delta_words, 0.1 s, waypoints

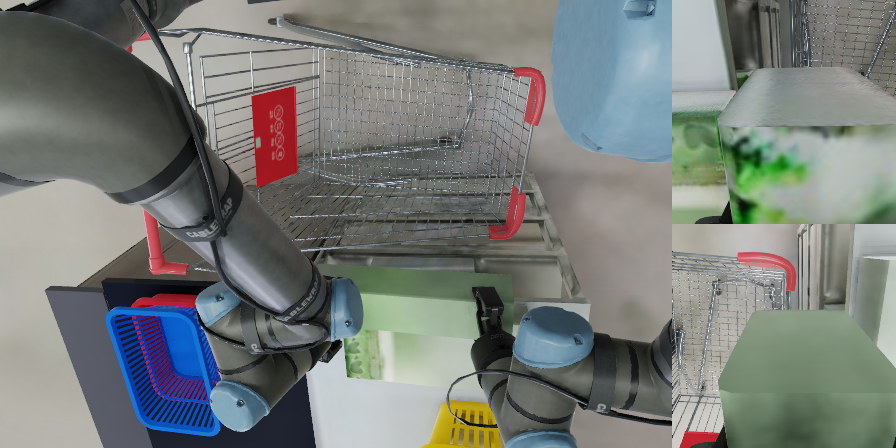R 71 745 -473, -19 98 -4, 9 -2 -100, 78. L -165 755 -493, 26 97 0, -8 2 100, 78. Camera 872, -21 89 -40, 97 23 0

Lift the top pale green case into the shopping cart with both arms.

R left 2 down 13 away 4 tipaway 0 close 40 L left 2 down 15 away 6 ccw 1 close 40
